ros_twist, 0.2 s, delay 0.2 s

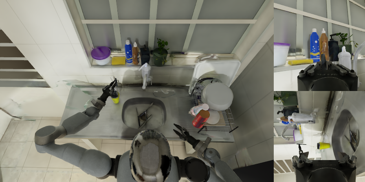R 303 -205 193, 69 70 -17, -12 -12 -99, 85. L 615 237 316, 82 -52 24, -53 -85 -2, 14. Camera -101 30 1287, 54 3 -84, 3 -100 -2

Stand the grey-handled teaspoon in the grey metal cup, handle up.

right_twist: {linear: {x: 0.000, y: 0.000, z: 0.000}, angular: {x: 0.00, y: 0.00, z: 0.00}}
right_gripper: {position: 0.086}
left_twist: {linear: {x: 0.001, y: 0.011, z: -0.004}, angular: {x: -0.02, y: 0.00, z: 0.05}}
left_gripper: {position: 0.000}
